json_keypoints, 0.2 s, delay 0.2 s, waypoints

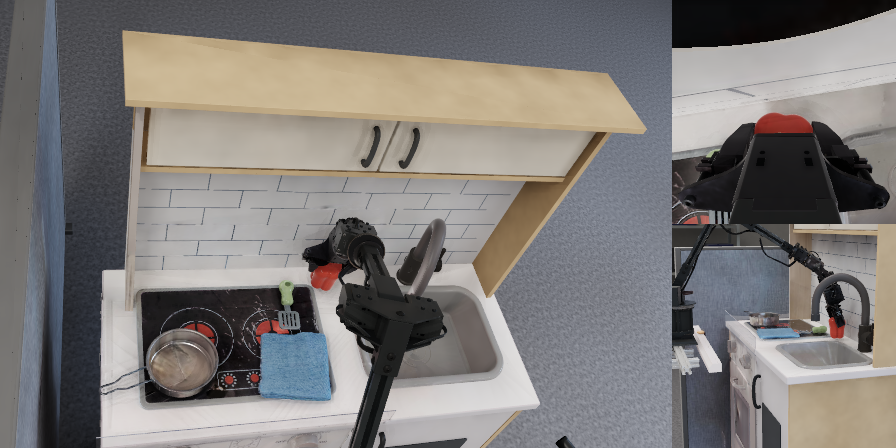R 426 -92 50, 35 -4 -94, -12 -99 0, 43. Camera -208 241 896, 62 -31 -72, -18 -95 25
{"arm": {"points": [384.0, -86.5, 161.9, 429.9, -60.4, 49.6, 422.5, -123.1, 49.8]}}

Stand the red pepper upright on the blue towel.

{"arm": {"points": [349.2, -70.8, 197.7, 393.4, -47.3, 85.0, 386.9, -103.8, 85.0]}}
